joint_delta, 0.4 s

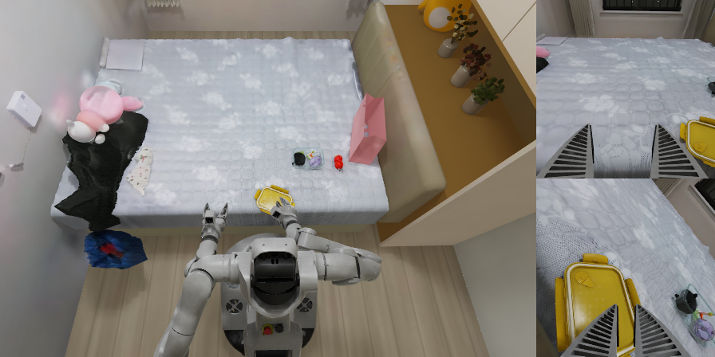R joints -48 -47 -55 -146 21 -73 -38, 430 -59 98, 78 17 -60, 58 -55 60, 21. L joints 116 20 -14 -164 -31 36 20, 361 259 210, 87 0 -50, 1 -100 1, 86. Camera -153 39 1501, 46 -2 -89, -2 -100 2

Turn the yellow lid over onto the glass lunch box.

R542505356491460452430499 L500500500500500500500501
